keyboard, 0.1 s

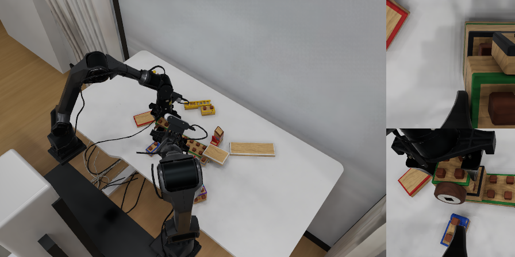R -81 972 715, -5 67 74, 89 36 -27, 64. L -115 1086 868, -3 100 -3, 86 2 -51, 63. Camera 1182, 0 79 61, 100 0 0

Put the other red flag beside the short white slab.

R> d4 r1 s2 i1 q2 l4 L> a1 f1 x41
